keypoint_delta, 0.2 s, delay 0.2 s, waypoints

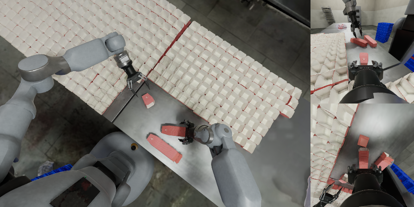R 128 892 -14, -34 94 3, -10 0 -99, 75. L -68 913 201, 46 55 -70, -84 0 -55, 77. Camera 975, 0 99 15, 100 0 0

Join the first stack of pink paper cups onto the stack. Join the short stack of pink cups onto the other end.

R486536502501500505500500496 L520523472504500503496499497
